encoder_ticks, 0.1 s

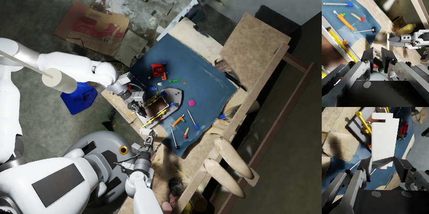R joints 56 65 -127 129 24 -32 17, 412 -38 178, 54 44 -72, 43 59 68, 43. L joints -14 -29 66 -101 -101 34 21, 441 66 212, 9 -82 -57, -58 -51 63, 17. Camera 463 -40 1087, 8 11 -99, 81 -59 0
2688,2783,598,3516,2325,1688,2245,43,1893,1723,2803,895,901,2437,2287,17

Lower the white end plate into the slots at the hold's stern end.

2688,2822,598,3495,2352,1698,2291,0,1893,1723,2804,895,900,2436,2287,17
